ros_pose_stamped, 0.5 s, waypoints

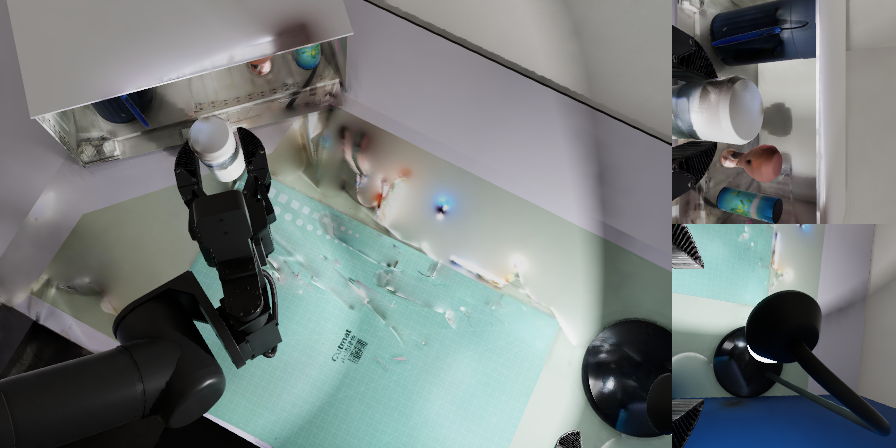R 260 -243 193, 54 4 -84, 11 -99 3, 105. L 377 297 88, 71 63 -31, 66 -75 0, 53. Camera 164 22 941, 22 12 -97, 47 -88 0
right_pose: {position: {x: 0.2601, y: -0.2430, z: 0.1926}, orientation: {x: -0.957, y: -0.057, z: -0.283, w: 0.004}}
right_gripper: {position: 0.1052}
left_pose: {position: {x: 0.3767, y: 0.2970, z: 0.0877}, orientation: {x: -0.758, y: -0.287, z: -0.548, w: 0.209}}
left_gripper: {position: 0.0527}

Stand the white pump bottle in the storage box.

left_pose: {position: {x: 0.3734, y: 0.3097, z: 0.0872}, orientation: {x: -0.752, y: -0.301, z: -0.545, w: 0.219}}
left_gripper: {position: 0.0114}
